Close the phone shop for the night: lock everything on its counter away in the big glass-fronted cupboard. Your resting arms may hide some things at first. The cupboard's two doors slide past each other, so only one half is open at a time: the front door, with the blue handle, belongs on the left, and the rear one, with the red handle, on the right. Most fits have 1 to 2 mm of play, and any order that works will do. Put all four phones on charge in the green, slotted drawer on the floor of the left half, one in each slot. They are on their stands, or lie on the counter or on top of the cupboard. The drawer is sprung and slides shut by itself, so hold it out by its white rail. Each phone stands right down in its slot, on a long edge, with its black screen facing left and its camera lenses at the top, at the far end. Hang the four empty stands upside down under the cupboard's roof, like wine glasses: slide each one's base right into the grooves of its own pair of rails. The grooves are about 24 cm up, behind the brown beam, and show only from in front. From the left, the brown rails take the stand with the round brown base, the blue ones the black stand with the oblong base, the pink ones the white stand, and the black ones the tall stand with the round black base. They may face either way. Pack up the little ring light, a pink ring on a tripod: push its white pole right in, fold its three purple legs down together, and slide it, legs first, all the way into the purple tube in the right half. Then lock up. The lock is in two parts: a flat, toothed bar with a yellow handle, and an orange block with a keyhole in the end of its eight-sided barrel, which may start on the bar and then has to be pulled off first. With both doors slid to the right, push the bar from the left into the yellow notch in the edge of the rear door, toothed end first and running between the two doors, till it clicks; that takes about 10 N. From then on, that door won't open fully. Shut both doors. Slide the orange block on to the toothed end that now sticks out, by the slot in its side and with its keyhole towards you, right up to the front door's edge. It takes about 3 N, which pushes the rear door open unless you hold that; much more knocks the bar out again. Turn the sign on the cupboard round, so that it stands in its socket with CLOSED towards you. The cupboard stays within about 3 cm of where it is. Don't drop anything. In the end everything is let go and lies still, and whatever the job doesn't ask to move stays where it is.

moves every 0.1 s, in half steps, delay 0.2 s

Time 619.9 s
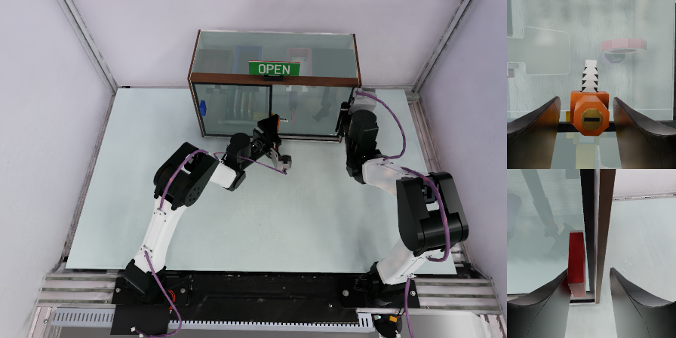C559 R565695417509518598600500491034 L513711422575500566500600500049

R484494503502494499500 L510504493
R484494503502494499500 L510504493
R484496503500494500500 L510504493
R484494503502494499500 L508504493
R486496502 L508504493
R489496504 L508504493
R489496504 L508504493
R489496504 L508504493
R490496503 L508504493
R492496502 L507504496
R495494504 L503504497
R497496503 L503502497
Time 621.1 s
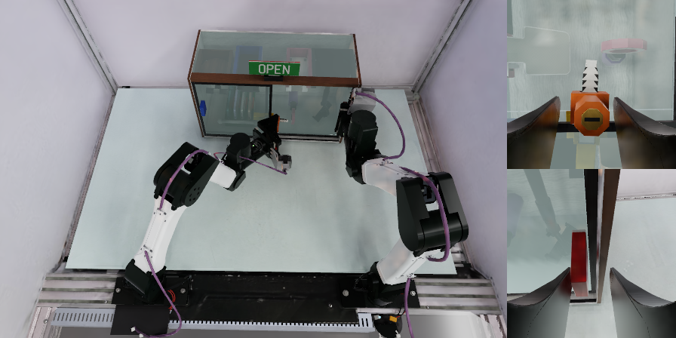C559 R565695417508518598600501491034 L513711422575500566500600500049

R497496503
R497496503
R499498503
hold
hold
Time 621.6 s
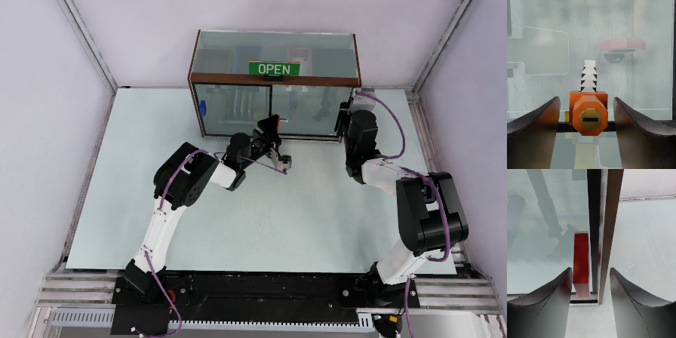C559 R564695418508517598600501492034 L513711422575500566500600500049

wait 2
R501504468496502499500 L488488487504502499500
R502506434491506499500 L475474474509504495500
R498496419496502499534 L458468459511504495500
R500486418498500501534 L450448453516506491500
R507494448498504501524 L430478465504490501500
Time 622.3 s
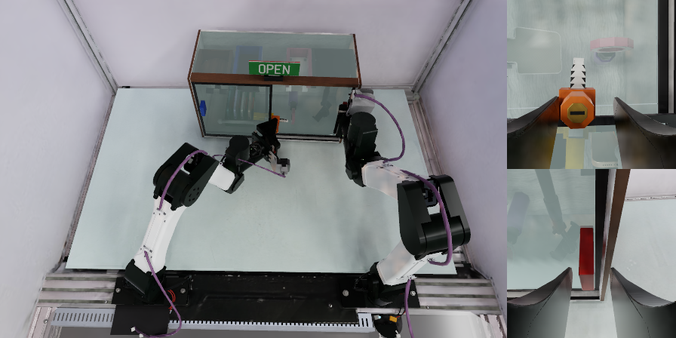C559 R563694414506517598600500494039 L512714419576503565498600498049

R511514469494506500500 L418510480495474510500
R511534482489506497500 L437470499497458511500
R514542483487506498500 L454424514501448510500
R514540485487506498500 L472372525506440505500
